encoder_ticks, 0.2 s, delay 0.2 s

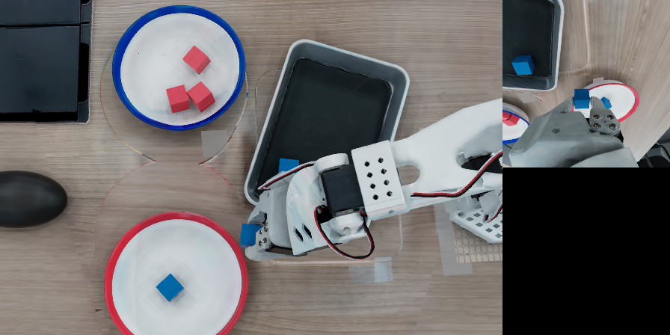R joints -15 -8 25 48 74, 232 64 70, 40 10 -91, 6 99 13, 19. Camera 234 124 666, 0 -21 -98, -100 -2 0
1879,1961,2336,2589,2893,19

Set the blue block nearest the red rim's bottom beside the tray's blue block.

1965,1729,2572,2587,3018,6
